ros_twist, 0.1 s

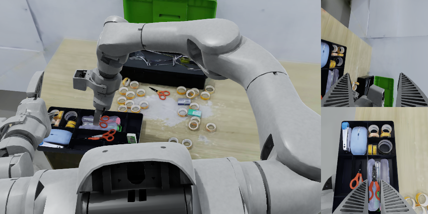R 509 156 71, 5 27 -96, 98 -19 0, 28. L 440 266 277, 93 3 -36, 36 2 93, 119. Camera -169 -13 903, 65 -5 -76, -8 -100 0

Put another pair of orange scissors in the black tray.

right_twist: {linear: {x: 0.006, y: 0.016, z: -0.017}, angular: {x: 0.00, y: 0.00, z: 0.00}}
right_gripper: {position: 0.026}
left_twist: {linear: {x: 0.000, y: 0.000, z: 0.000}, angular: {x: 0.00, y: 0.00, z: 0.00}}
left_gripper: {position: 0.119}
